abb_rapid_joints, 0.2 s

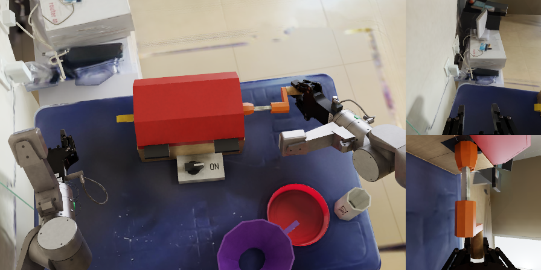R joints 67 55 -111 -77 6 -1 -15, 589 -256 63, 82 37 -44, 49 -4 87, 17. L joints 2 24 19 -116 -41 35 45, 506 260 146, 89 16 -43, 18 -98 0, 41. Camera 153 12 988, 36 -5 -93, -14 -99 0
T_ROB_R: MoveAbsJ [67.5,54.7,-111.2,-76.9,6.0,-0.8,-15.5], vmax, fine, tool0;
T_ROB_R: g_MoveTo 17.4;
T_ROB_L: MoveAbsJ [2.1,24.2,18.7,-116.3,-40.7,35.1,45.1], vmax, fine, tool0;
T_ROB_L: g_MoveTo 41.3;

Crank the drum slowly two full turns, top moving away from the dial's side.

T_ROB_R: MoveAbsJ [66.6,54.4,-111.8,-76.6,5.6,-1.3,-15.6], vmax, fine, tool0;
T_ROB_R: g_MoveTo 5.6;
T_ROB_L: g_MoveTo 42.2;
